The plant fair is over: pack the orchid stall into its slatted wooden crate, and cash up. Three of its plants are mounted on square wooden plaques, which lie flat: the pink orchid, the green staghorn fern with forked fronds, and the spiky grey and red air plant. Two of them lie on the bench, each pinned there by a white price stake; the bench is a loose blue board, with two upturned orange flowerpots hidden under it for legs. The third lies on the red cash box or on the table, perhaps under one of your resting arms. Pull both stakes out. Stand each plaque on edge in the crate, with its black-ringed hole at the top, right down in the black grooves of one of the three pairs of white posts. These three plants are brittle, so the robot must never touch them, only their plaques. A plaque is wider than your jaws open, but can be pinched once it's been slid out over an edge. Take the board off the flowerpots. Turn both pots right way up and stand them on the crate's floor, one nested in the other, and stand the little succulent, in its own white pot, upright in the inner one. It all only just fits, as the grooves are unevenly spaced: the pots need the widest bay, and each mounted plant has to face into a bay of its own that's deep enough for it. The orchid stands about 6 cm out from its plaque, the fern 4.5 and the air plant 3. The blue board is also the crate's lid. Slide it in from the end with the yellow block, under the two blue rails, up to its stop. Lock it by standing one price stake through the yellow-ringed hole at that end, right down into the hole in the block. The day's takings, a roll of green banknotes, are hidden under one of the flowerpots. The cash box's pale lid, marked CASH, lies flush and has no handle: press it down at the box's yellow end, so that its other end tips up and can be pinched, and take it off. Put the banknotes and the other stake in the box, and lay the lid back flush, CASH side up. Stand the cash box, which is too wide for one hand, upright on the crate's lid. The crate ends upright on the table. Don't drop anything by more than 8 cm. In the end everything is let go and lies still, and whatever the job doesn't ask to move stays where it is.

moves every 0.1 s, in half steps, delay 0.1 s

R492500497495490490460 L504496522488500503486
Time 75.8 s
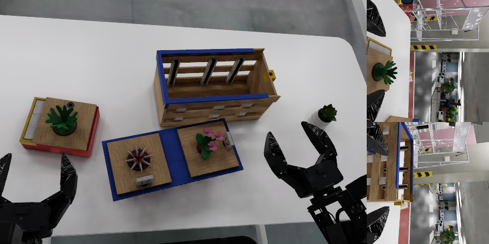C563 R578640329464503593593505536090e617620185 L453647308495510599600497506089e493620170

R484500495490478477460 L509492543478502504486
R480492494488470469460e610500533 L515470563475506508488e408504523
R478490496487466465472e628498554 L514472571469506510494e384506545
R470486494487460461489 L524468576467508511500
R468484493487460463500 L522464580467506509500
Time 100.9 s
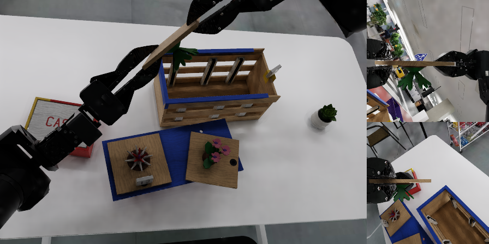C563 R519597345449585507572548449007e619573295 L507618349567470568572547449007e444602241

hold
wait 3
L502498498500500500519
L502498498500500500519
L478512474500500502516
R500494500 L452526454500498504508
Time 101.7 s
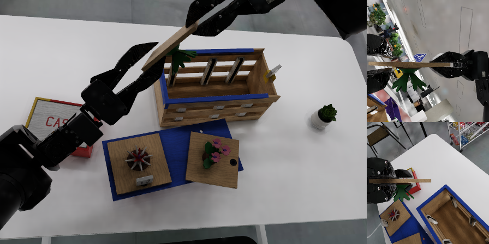C563 R519598345449586507572547449007e619573295 L507617348567469567573546449020e443602239

R522500506509494493494 L472532426505494516505
R541508511515486485494 L508526404510492527500
R561518517520484480494 L541510391515492533500
R569522520522482476494 L559502388517490537500
R575522518524480474494 L569496385517492537500
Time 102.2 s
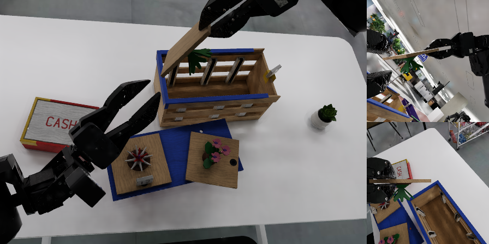C563 R529601347459590513583543465007e624570295 L509622324568479570562568461027e432592224

R575520520526480474494 L570496383517492537500
R577522520526480472494 L570496383519492538500e475446442
R575522518526480472494e547460492 L572498381517492537500e484460451
R575522518526480472494e551454490 L571514391517490537500
R581520521526480472494 L573530395517490537500
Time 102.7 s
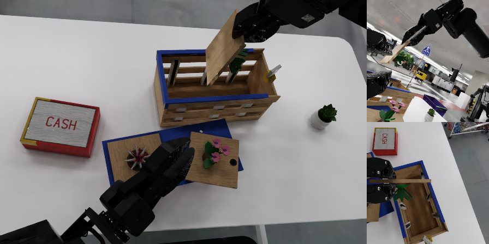C563 R547607352477593529596526492007e634565293 L526623297567490574533592482027e426583210

R571520518524480476494 L564572425513490533500
R565518515522482478494 L556600452512492527500
R557516513520484480494e535468487 L540616479510492525500
R551516512518486481494e533464487 L531614492506494521500
R545520512513490483494 L524600500507494517500
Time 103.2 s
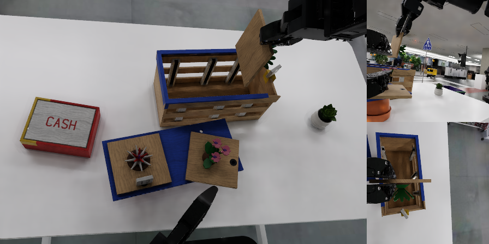C563 R562611355489589544599506512007e643560290 L539646287563498578509599495027e435599205

R536526507511492487494 L522588502507494515500e551562488
R522528504507496493494 L523562510505496510500
R514532501 L520542520503498508500
R506526500e506490496 L516516523
R506520498e506486498 L512504521
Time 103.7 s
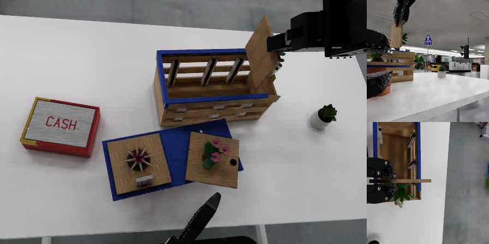C563 R566618356492587548599500516007e646559289 L545660289561500579501600498027e444611204

R506506500 L507498511
R506502502 L502498504
R504498504
R504498502
R504498502
R504498502
R504498502
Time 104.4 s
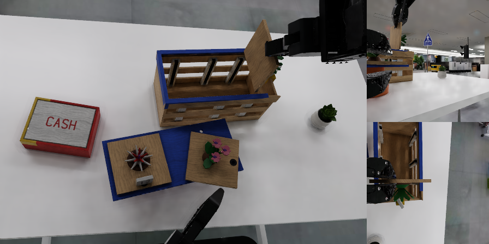C563 R566620356492587548599500516007e646558289 L546660291561500579501600499027e445612206

hold
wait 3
R500506500502498500494
R500514498504498498494
R500522496
R500524494500500500494
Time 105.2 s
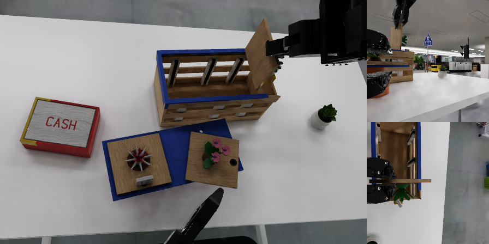C563 R567621357493586550599499516007e647558288 L546660291561500579501600499027e445612206

R500520498
R498518498
R498516500e498494502
R498514500e498492502
R498514500
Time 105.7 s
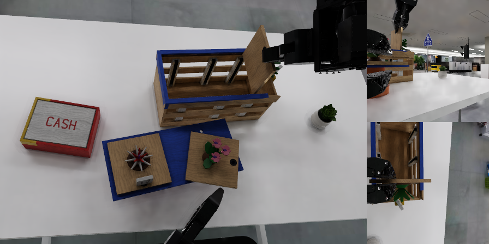C563 R567625357493586550599499516007e647559288 L546660291561500579501600499027e446612206

R496516500
R496514494 L509500513
R499510492 L516500523
R501508490 L516496523
R502508496 L513498519
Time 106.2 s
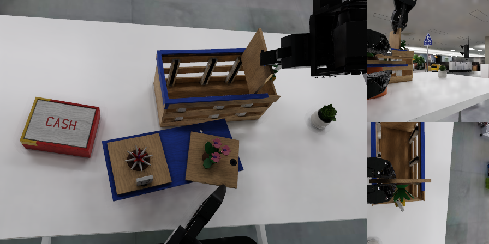C563 R567627356492586551599499516007e647560288 L548660294561500579501600499027e447614207

R500510498 L511498517
R500510498 L509498517
R500508498 L507498517
R500508498e496492502 L507498515
R500508498e496490504 L505498510
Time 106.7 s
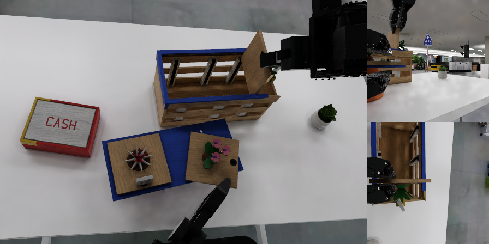C563 R567629356493586551599499515007e647560288 L551660298561500579500600499027e449615209

R500508498498500498494 L502500506500500500472
R498512500 L500500504500500500472
R498510500 L500500504500498500481
R500506498 L500500502500498500493
R500504498 L500498502500500500493
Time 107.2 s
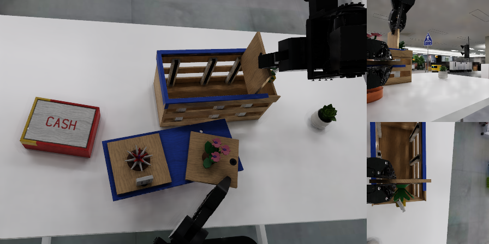C563 R567629356493586550599499516007e647559288 L551660298560500580500600499007e450616209

R500504498 L500498502500500500493
R500504498
R500504498
R500504498
R500504498
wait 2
R500510504494500500494
R499518508490500499494
R497522508492500497494
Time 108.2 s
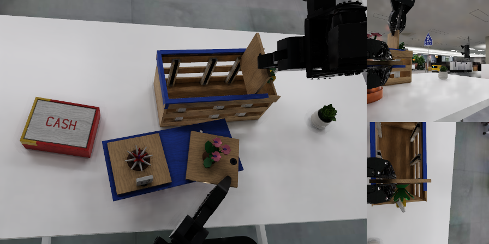C563 R567632357494588547599499515007e645560289 L551660299560500580500600499007e450616209

R497524508494500498494
R498538506
R500550506
R500554502
R500548502
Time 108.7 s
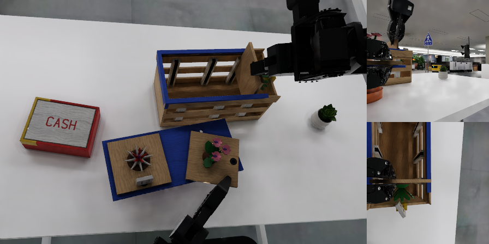C563 R567641358494589544599498516007e642562290 L551660299560500580500600499007e450616209

R500538502
R500520502
R500516502
R500518502
R500520502
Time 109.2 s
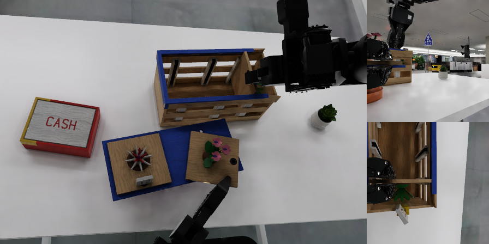C563 R567649358494589544599498516007e641566290 L551660299560500580500600499007e450616209

R500516504
R500514502
R500512502e498516498
R500512504e498516498
R500510504
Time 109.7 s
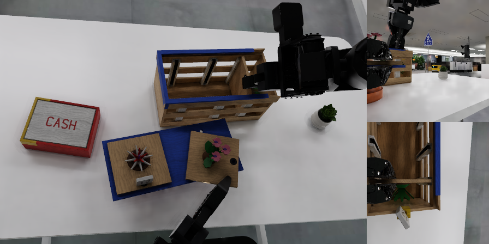C563 R567654358494590544599498516007e640569290 L551660299560500580500600499007e449616209

R500502502
R500500502
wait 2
R500500502500500500514 L500478500498502500493
R500500500500500500509 L500456500496502500493
R501472492500500500507 L502442504490504497493
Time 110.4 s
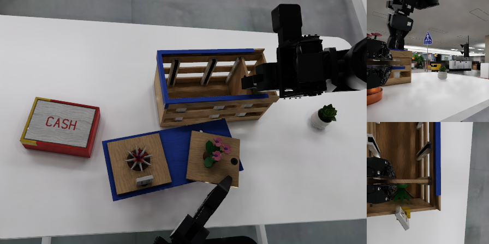C563 R567655358495590544599498515013e642569289 L551656299561502579500600497007e447614209

R499442486 L504444506486506497493
R500416480509490509514 L501444508482506497493
R502408470517482517513 L501446508478508496493
R512428449524472524510 L503438510474510496493
R511446435530466530505 L503434512472512496493
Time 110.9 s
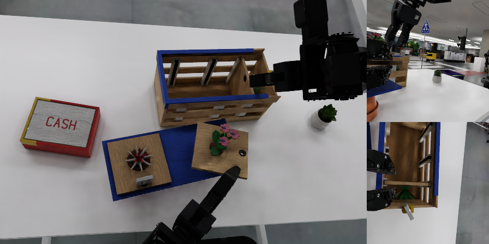C563 R567640351483585550597505525025e652565283 L552645300566514574501598480007e440606211

R518462423530464532500e614510383 L505422514466516495493
R516462423530464532500e598504373 L503418518458516495493
R518462425530466530500 L504418522458516493493e479464532
R518462423530464530500 L506430521456518493493e491478535
R518468421528464528500 L502442526454518494493
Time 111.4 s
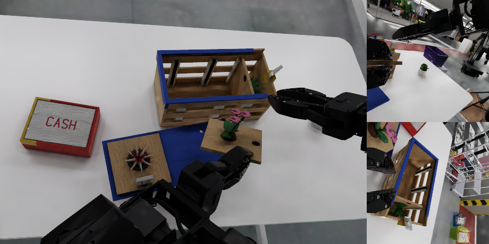C563 R569626332438553557575519563028e678564253 L554629302577540549499579439007e433596221

R522472422526466528500 L502444530452520492493
R520472425526468528500 L504446530450518492493
R522478430524470526500 L503448532452518492493
R519484441520472522500 L506448529450518492493
R518488451518476520500 L504452530448518494493
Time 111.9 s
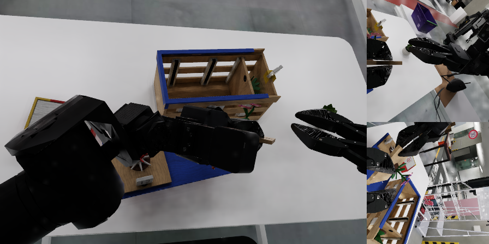C563 R573616313412520543546516587028e684560235 L554618306586550511488541409007e438596237

R515488463515482517500 L506452527452518492493
R511492467511484513500 L506456527452516492493e556506577
R506492476509488509500 L506462523456514494493e553502568
R503496486506494506500 L508462521462514493493
R501498492 L507472515470512494493
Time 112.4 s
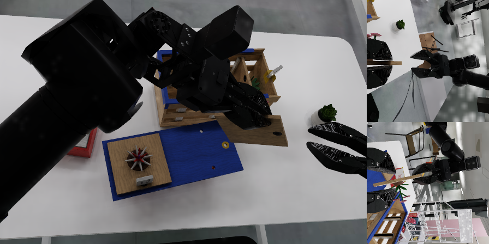C563 R575613305406505533533511594028e684562235 L555608310587543477474502404007e450597254

L507480511474508496493
L506486506482506499493
L504488504488504497493
L502494500492502497493
hold
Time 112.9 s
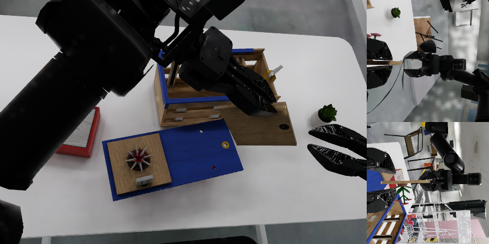C563 R575613305405505532533511594028e684562235 L556605312587538468469489405007e455595261

L504498498
L504498496
L504498496
hold
hold
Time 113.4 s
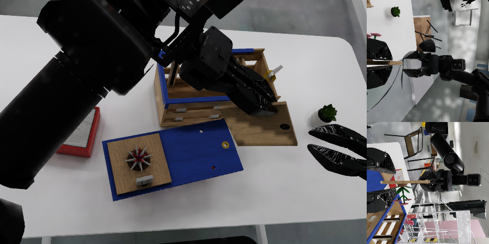C563 R575613305405505532532511594028e684563236 L556605312587537467469488406007e455595261

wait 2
R483502507
R469504512
R467502511502498502500
R481500507
R485502507
R485502509
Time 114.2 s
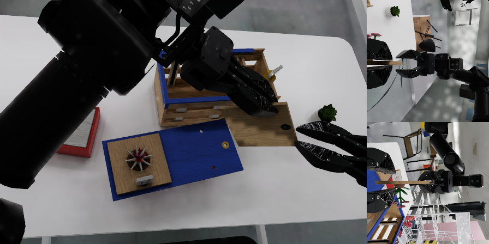C563 R569614306405504531532511594028e682566240 L556605312587537467469488406007e455595262

R483502507
R487502507
R487502507
R487502507
R488500505
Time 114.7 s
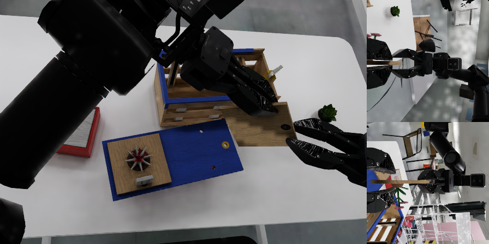C563 R565615308405504531531511594028e682567243 L556605312587537467469488406007e455595262

R494500504500500500472
R498500504500500502472
R500500504500500500481
R498500500500500500494
R500500500500500500494
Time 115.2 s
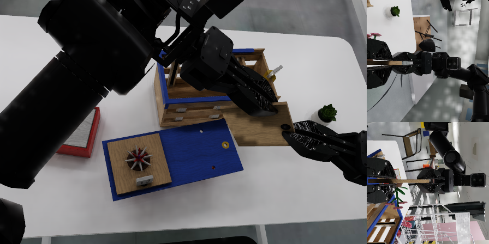C563 R564615308405503531531511594007e681568244 L556605312587537467469488406007e455595262

R500500500500500500494
L498500500500502500519
L498500500500502500519
L469488512500500500516
L440476523500498500508
R493498513494510494494 L427474510500476504523
R488498529489518489494 L433482485497458508521
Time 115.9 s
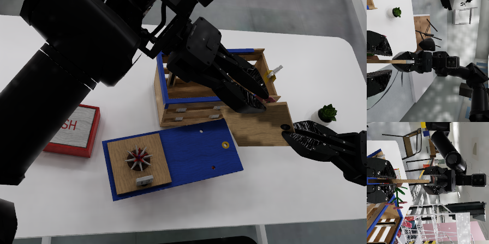C563 R564615309406505533533512594007e681568244 L549602313587537469472487405027e452593259

R485486539487522487494 L443492455495452512516
R484488545485526483494 L454498444493448511507
R480482545485526483494 L459500441495446512500
R478482546485526483494 L458502443495444514500
R474482548485526483494 L458500443495446514500
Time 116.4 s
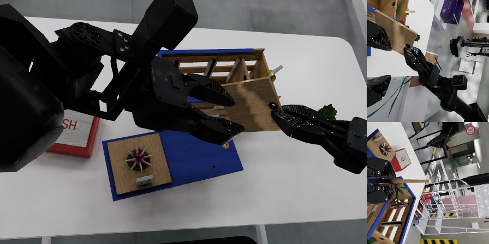C563 R561616322420528553559519578007e681565246 L536601302587546515526480406045e433591233

R472480546485526483494 L456498444495446512500e481506412
R474480544487526483494 L456508454491446513500e480488422
R474482544487524483494 L457518460487444515500
R475484542487524483494 L458540475478446518500
R476484546487524483494 L459558483470450520500
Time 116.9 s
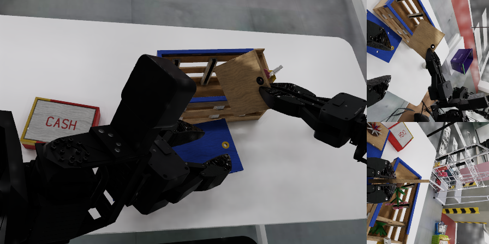C563 R556615333443550565580517557007e673566262 L526604292564559548571478433045e427586217

R478486544487522485494 L463568491466456519500
R480486545487522485494e438508569 L466572493466458519500
R481488543487524485494e432508567 L464574495466458521500
R479488542487524487494 L470570498464456519500e531582569
R481492543487522485494 L480564500467458515500
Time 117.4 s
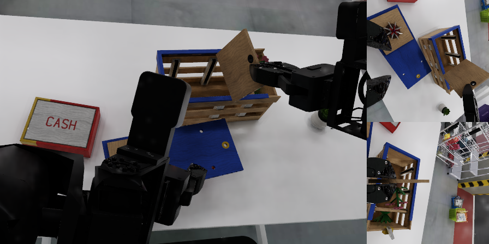C563 R553614342464565567592511538007e659566278 L516619292533581548594479471045e424575221

R482490545489522485494 L478564500467458515500
R483494537489520487494 L478562498469458514500
R485496531491518489494 L480560500471460514500e499446564
R490504525493514491494 L472552502475466516500e495422566
R492514521494510494494 L468548501477468516500e503430562
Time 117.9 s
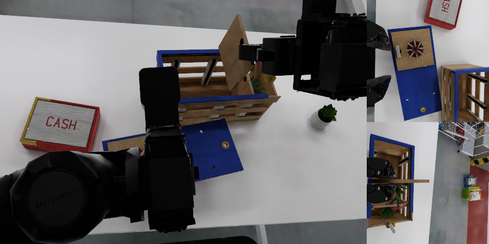C563 R549614352486576564598502519007e642563290 L509636291504596528598491517045e431583237

R499522516496506494494e477484512 L473548506483478513500
R499524510498504496494e483482509 L485548509489488509500
R502520506 L491538507496492504500
R500518502 L495526508
R500508502 L496514506e498486504
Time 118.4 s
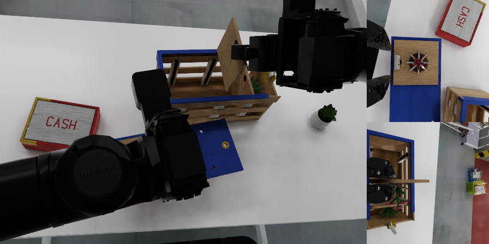C563 R548619354490577563599500516007e637562292 L506646292495598520596500528045e432577245

R500504500 L498506506e498484506
L496500504
hold
hold
hold
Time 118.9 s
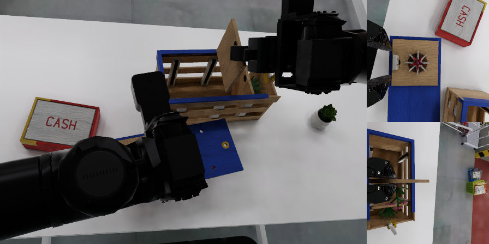C563 R548619354490577563599500516007e637563292 L506646293494598520596500529045e432575245

hold
R500508500
R500516500
R502522498502500498494
R502522498 Le497478508
R500520496e500492502 Le497474510
R498516498e498486502
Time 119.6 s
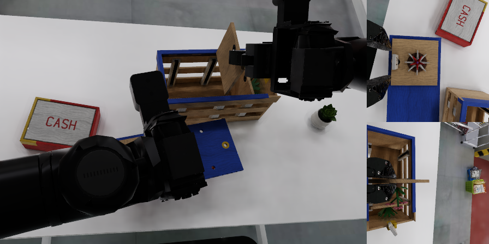C563 R549623354491576564599499515007e637564292 L506647293495598520596499529045e432574246

R500510502
R498510502
R500512502 Le499474510
R500516500 Le499470510
R502514496 L496514504
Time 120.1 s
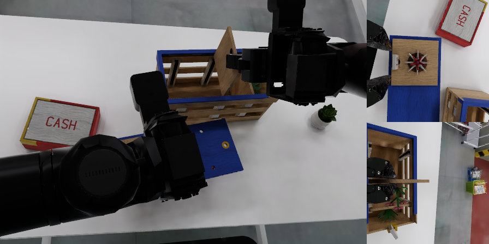C563 R548627354491576564599499516007e637563293 L505646293495598520596499529045e432571247

R503508492 L498526504500502500500
R501504492e502486500 L498526506
R502506496e500484502 L498520506
R502504498 L500518506
R500504498 L500518504e503480512
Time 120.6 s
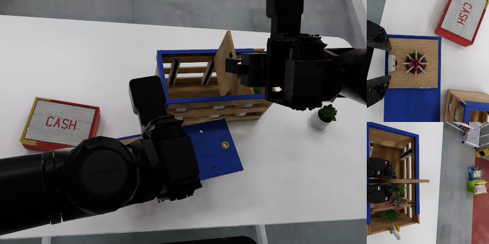C563 R549629354491576564599499515007e637562293 L505652294494598520596500528045e432571247

R500504498 L500516504e503478512
R500506498498500500494 L494512506
R500510500 L496508504500502500474
R500512500496498500494e496490504 L498502504500502500474
R500510500e496490502 L498500506502500500480
